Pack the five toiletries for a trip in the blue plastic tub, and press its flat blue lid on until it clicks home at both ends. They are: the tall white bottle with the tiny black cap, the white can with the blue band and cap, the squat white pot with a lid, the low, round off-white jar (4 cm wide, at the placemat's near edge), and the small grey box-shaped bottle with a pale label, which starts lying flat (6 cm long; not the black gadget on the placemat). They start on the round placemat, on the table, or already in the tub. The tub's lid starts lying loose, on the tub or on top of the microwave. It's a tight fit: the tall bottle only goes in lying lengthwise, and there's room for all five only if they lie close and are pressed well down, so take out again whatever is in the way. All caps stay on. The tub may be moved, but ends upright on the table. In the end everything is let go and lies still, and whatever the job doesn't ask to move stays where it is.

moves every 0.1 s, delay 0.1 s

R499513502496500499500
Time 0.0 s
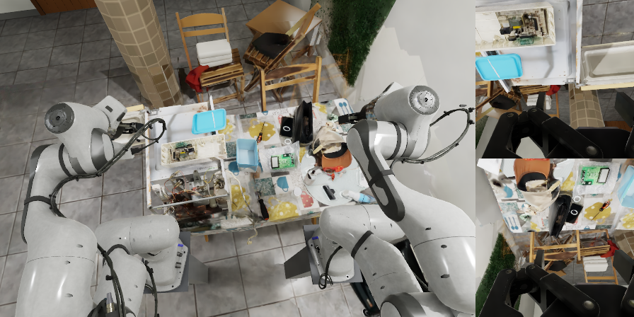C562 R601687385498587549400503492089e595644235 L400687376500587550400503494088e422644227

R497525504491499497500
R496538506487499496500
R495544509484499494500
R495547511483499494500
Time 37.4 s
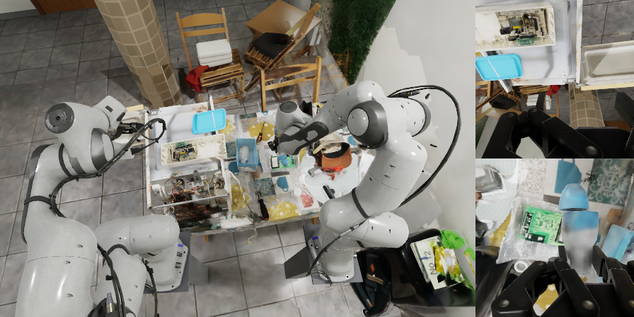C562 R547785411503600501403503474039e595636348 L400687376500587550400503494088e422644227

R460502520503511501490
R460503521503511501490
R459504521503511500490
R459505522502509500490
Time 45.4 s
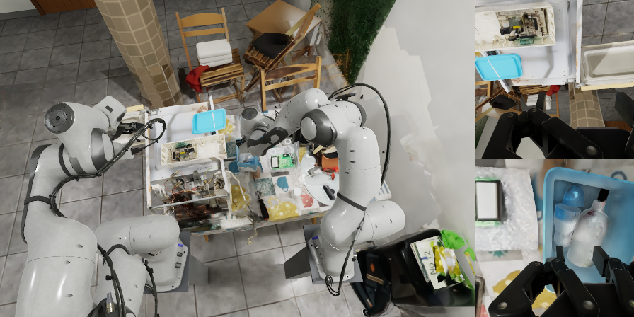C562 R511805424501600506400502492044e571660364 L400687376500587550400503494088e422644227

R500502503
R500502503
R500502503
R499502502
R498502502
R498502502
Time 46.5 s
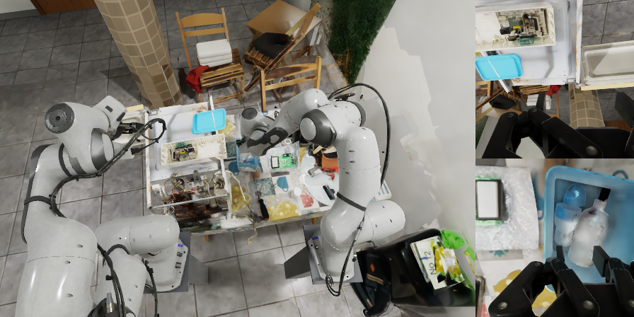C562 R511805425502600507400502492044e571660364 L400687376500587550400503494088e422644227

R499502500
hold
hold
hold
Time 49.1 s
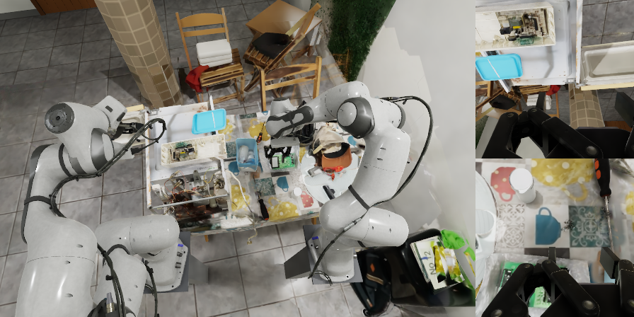C562 R549799396503586449401495485062e599656365 L400687376500587550400503494088e422644227

R531516469483496495500
R531516470483496495500
R531516470483496495500
R531516471483495495500
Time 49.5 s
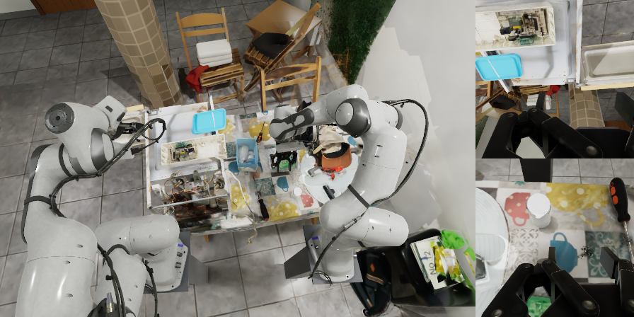C562 R557804388508577437401496483062e600661368 L400687376500587550400503494088e422644227

R529515473484495495500
R526513477486496495500
R523510481489496495500
R517505489492496496500
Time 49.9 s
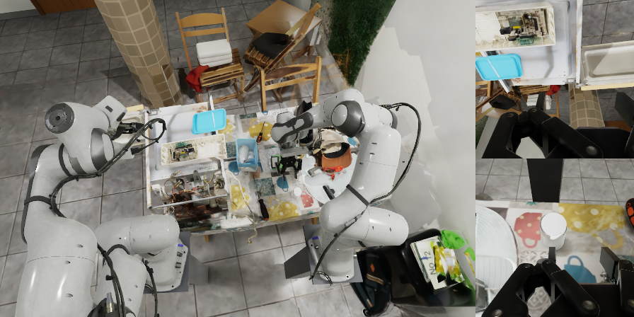C562 R565810378513566426402498482062e600669372 L400687376500587550400503494088e422644227

R515503492493496497500
R515501494494496497500
R515501494495496497500
R515501494495496497500
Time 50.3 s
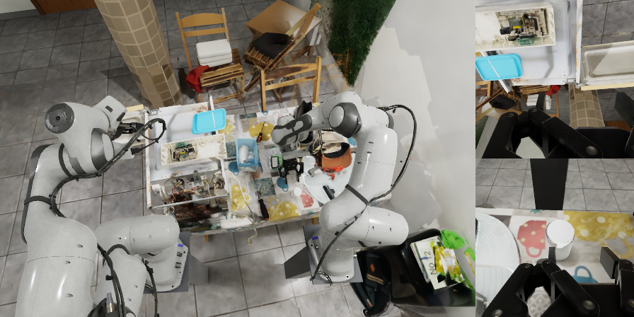C562 R568812375514561422402498481062e599672373 L400687376500587550400503494088e422644227

R514501494495496497500
R514500495495496497500
R514500495496496497500
R513500496496496497500
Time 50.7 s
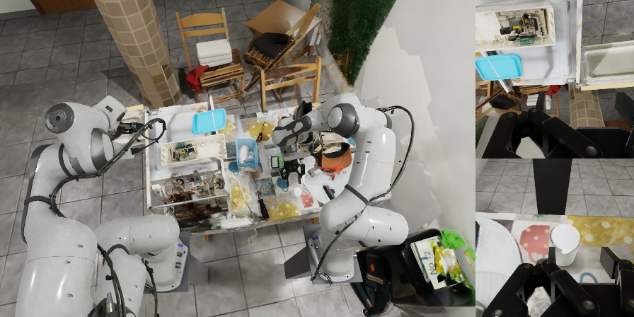C562 R570813373515558420402498480062e599674374 L400687376500587550400503494088e422644227

R512499498497496498500
R510498500498496498500
R509497501499496498500
R509496501499496498500
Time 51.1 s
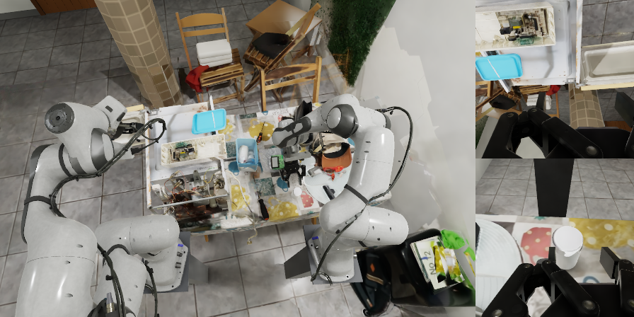C562 R570814372516557419402498480062e599675374 L400687376500587550400503494088e422644227

R509496502499496498500
R509496502499497498500
R508497502499497498500
R505498501
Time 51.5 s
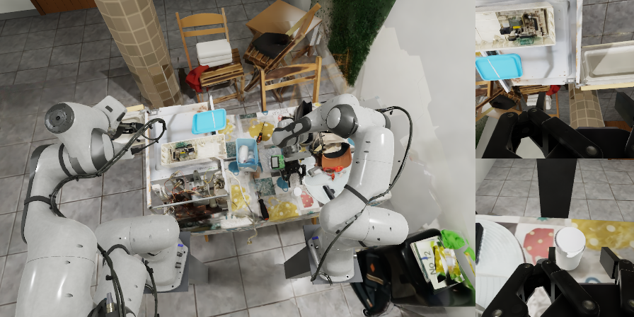C562 R572813372518556419402499478062e599675374 L400687376500587550400503494088e422644227

R503499500
hold
hold
hold
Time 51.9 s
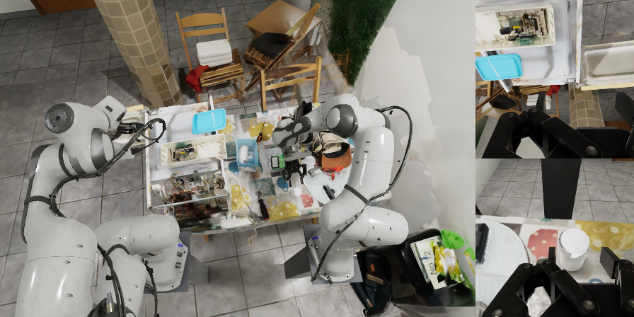C562 R573813372520555419403500476062e599676374 L400687376500587550400503494088e422644227

hold
R502510493
R504519487
R504524483
R503527481
R501527482
R501525482
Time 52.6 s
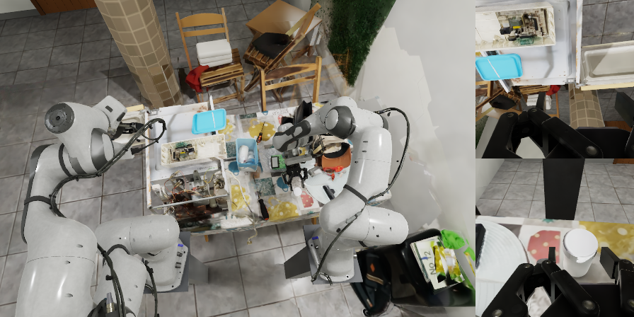C562 R575819367520553418403500476062e599680375 L400687376500587550400503494088e422644227

R500518488503501501500
R498511493503501501500
R498505497503501501500
R497502499503501500500
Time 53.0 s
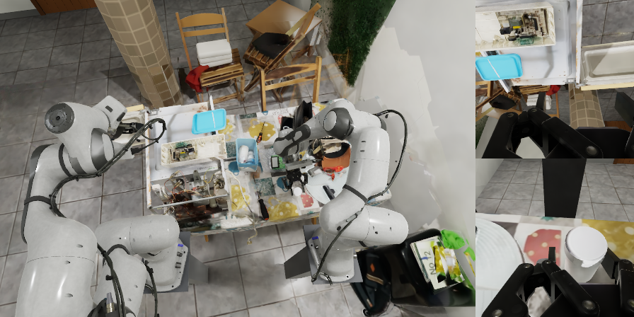C562 R576823364520553418403500476062e599682376 L400687376500587550400503494088e422644227

R497502499503501500500
R497502499503501500500
R498501499503501500460
R499499498502501500460
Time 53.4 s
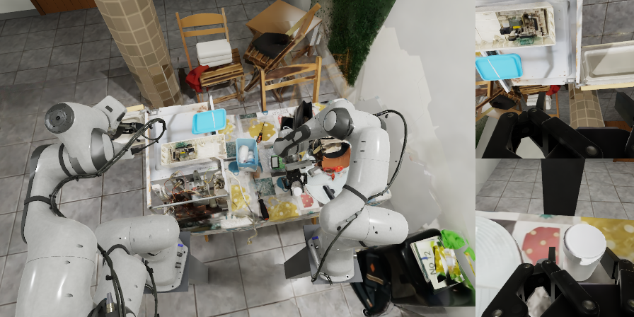C562 R575824365520555418403499476061e599682376 L400687376500587550400503494088e422644227

R501497499501501499460
R502496500501500499460
R502496501500500500460
R502496501500500500460
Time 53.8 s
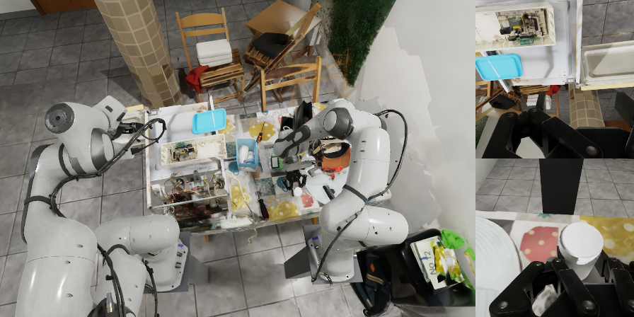C562 R575824364519556419403500477043e599682376 L400687376500587550400503494088e422644227

R501497500500500500460
hold
hold
hold
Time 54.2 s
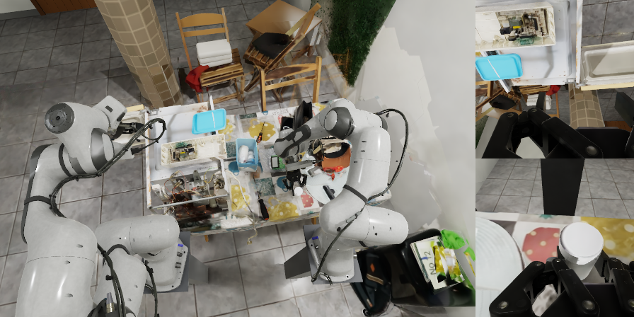C562 R575824364520556419403500477043e599680375 L400687376500587550400503494088e422644227

hold
R499488500
R499476500
R498463501
R496453501500501501490
R490448505504502500490
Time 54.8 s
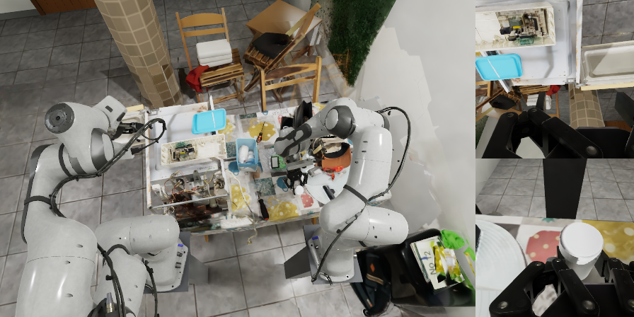C562 R576818365521557421403501475043e599674374 L400687376500587550400503494088e422644227

R485447508507503500490
R478453514513503500490
R472460519518504499490
R469467522521504499490
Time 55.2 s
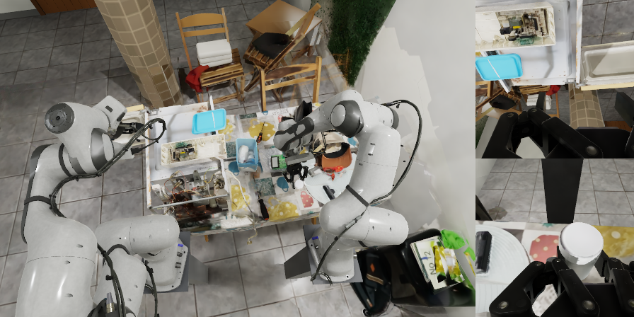C562 R571806371521566428403505476043e598662368 L400687376500587550400503494088e422644227

R467471523522504499490
R467474524523504499490
R467475526523504498490
R468475527524504498490
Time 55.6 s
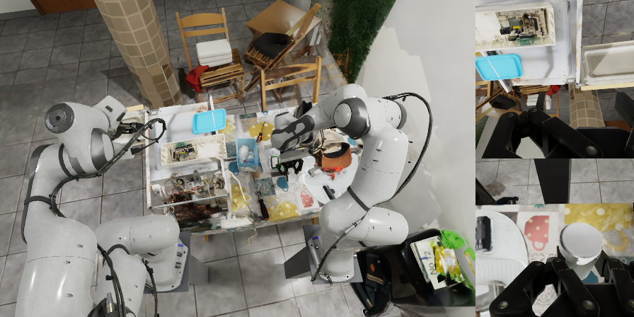C562 R562800378519581444402510482043e594650361 L400687376500587550400503494088e422644227

R469474528524503498490
R470474529525503498490
R471475530525502497490
R471475530525502497490
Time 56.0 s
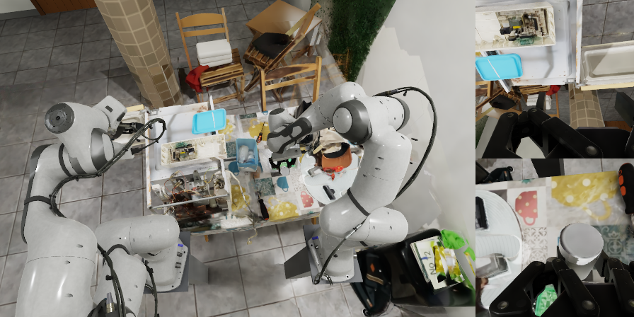C562 R553794387518592465402515489043e589641353 L400687376500587550400503494088e422644227

R471476531525502497490
R471480533526503498490
R471483534526503500490
R470488535526503502490
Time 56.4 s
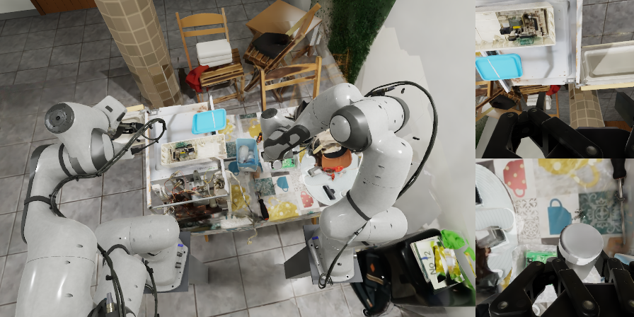C562 R544789395519597486402518495043e584636348 L400687376500587550400503494088e422644227

R470492535525503504490
R469498536525503507490
R468502536524502509490
R467506535523502510490
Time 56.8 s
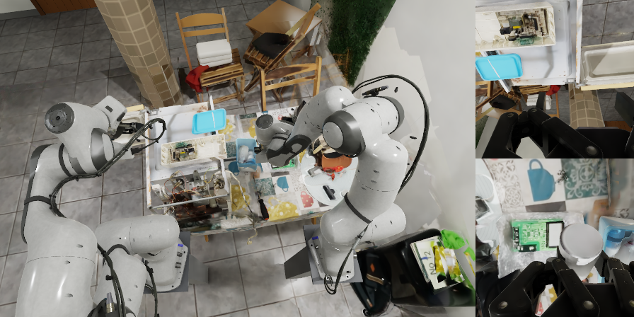C562 R534786406512598516401512502043e577635344 L400687376500587550400503494088e422644227

R466510535521502510490
R464515537517502508490
R462518540514502507490
R463520542509501504490
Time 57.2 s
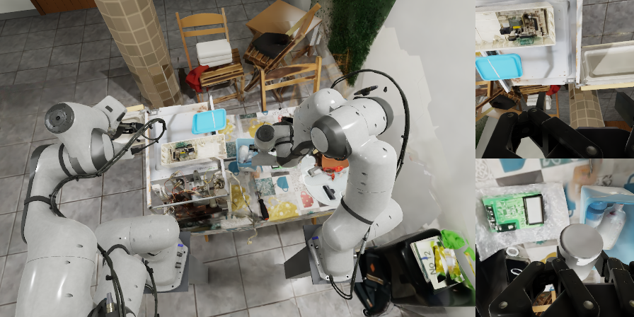C562 R526787412503594534400501505043e570637345 L400687376500587550400503494088e422644227

R466520540506500503490
R470519537504500502490
R479517529
R483515525
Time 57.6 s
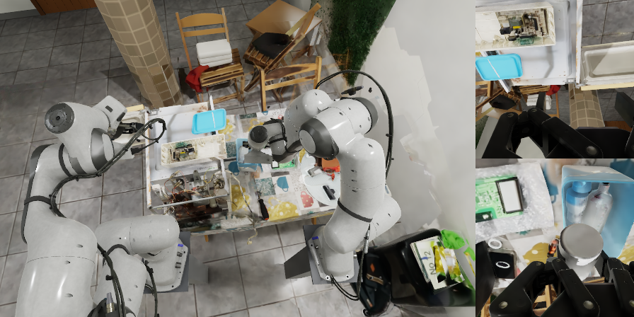C562 R518789420501592538400498506043e565642348 L400687376500587550400503494088e422644227

R485514522
R485513521
R485512519
R485513517
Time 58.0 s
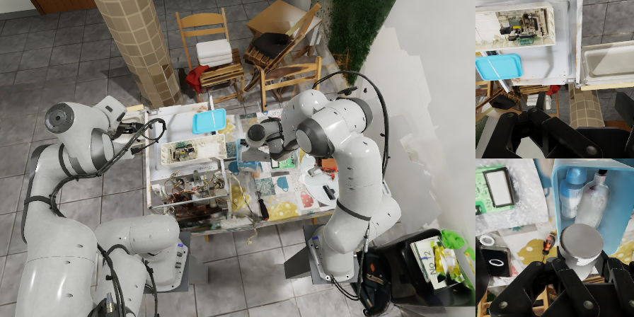C562 R516790423500592540400497506043e564644350 L400687376500587550400503494088e422644227

R485513516
R485513515
R487513515
R490512513
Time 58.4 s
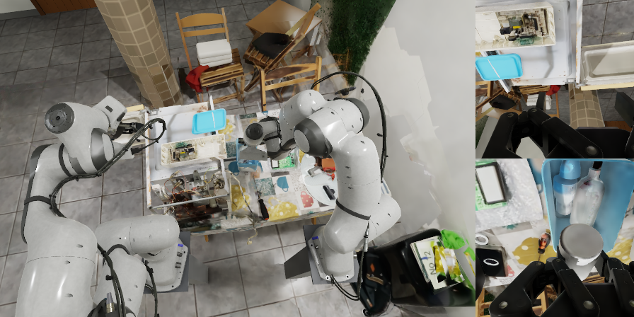C562 R512791426499592540400496506043e563646351 L400687376500587550400503494088e422644227

R493511511
R494510509
R495510509
R495510508
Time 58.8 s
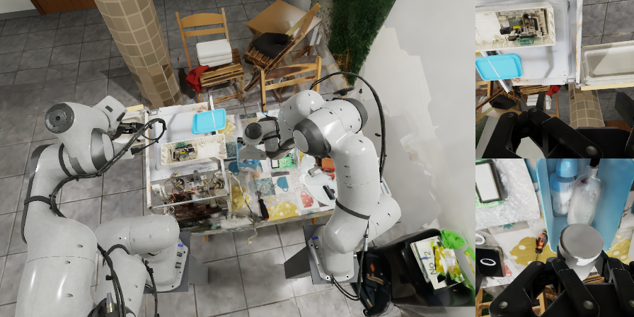C562 R512791426499592540400496506043e562647352 L400687376500587550400503494088e422644227

R496510508
R496509507
R497507505
R499504504
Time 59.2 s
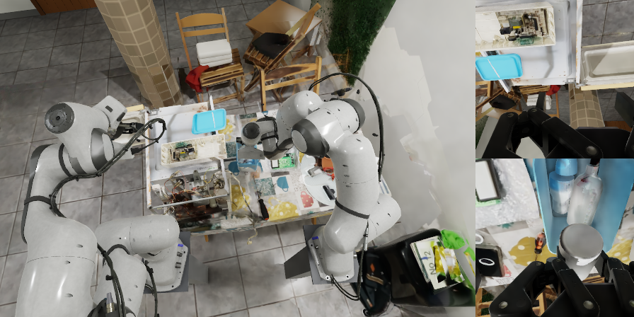C562 R511793428500592540400498506043e562649353 L400687376500587550400503494088e422644227

R501501502
R502499501
R502497500
R501497499
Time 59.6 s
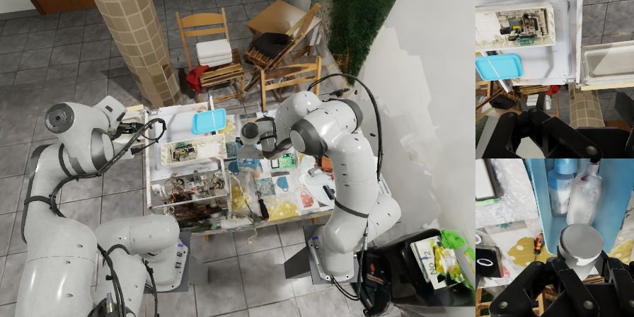C562 R510794429501592540400498506043e561650354 L400687376500587550400503494088e422644227

R501497498
R501498498
R501498498
R501498498
R501498498
R501498498
R501506498500500499490
R501515498
R501523498500500498490
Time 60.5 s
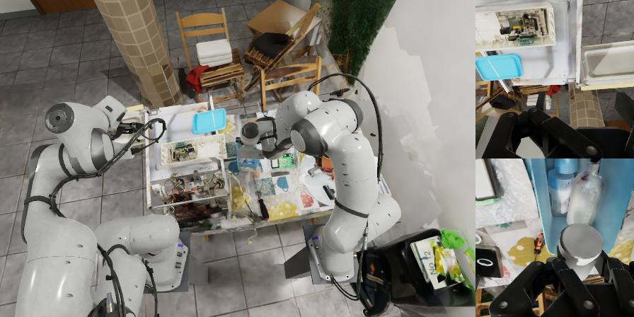C562 R510794429501592539400498506043e561650354 L400687376500587550400503494088e422644227

R501531499501500497490
R500535502501500497490
R498535506502500497490
R497532510503500498490
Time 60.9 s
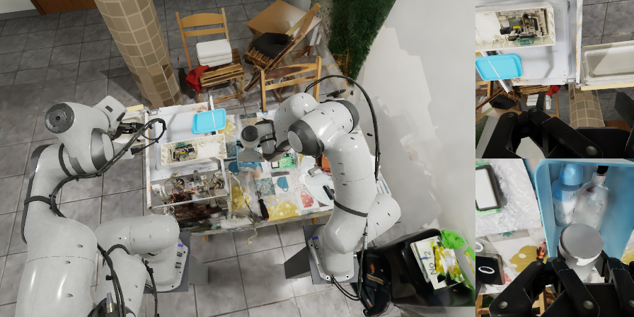C562 R512801426503593538400501506043e559654355 L400687376500587550400503494088e422644227

R498528513503499498490
R498526514503499499490
R498524515
R498524515
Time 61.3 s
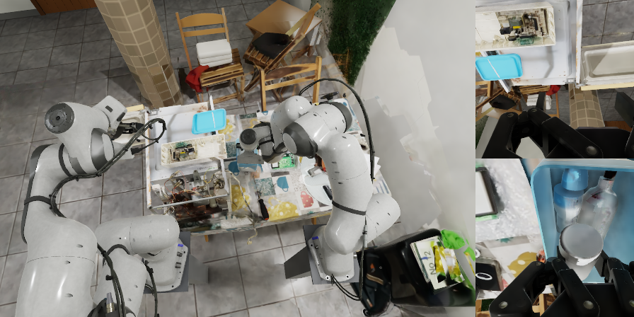C562 R512807428504592538400502506043e557659358 L400687376500587550400503494088e422644227

R498524514
R497520511
R496515509
R495511507
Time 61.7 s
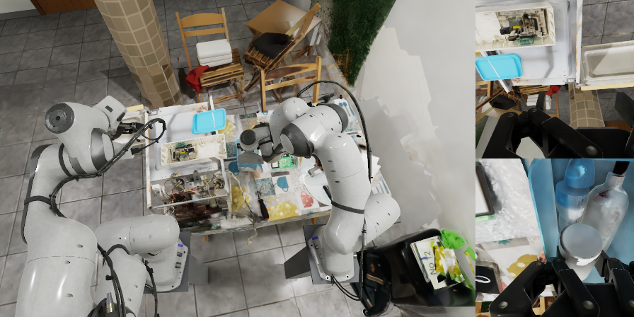C562 R512811430505592538400503506043e556662359 L400687376500587550400503494088e422644227

R495508506
R496507505
R496507504
R496507503501499501514
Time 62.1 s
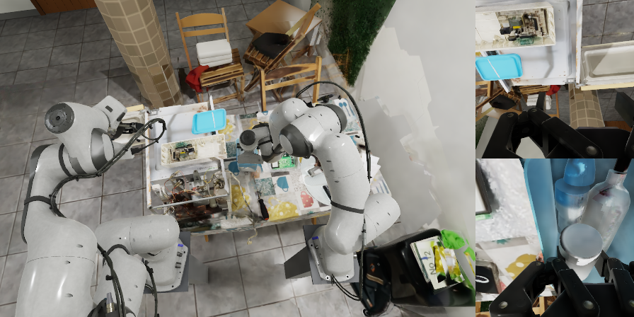C562 R512812431505592539400503506043e556664359 L400687376500587550400503494088e422644227

R497506502501500501506
R498503501500500501506
hold
hold
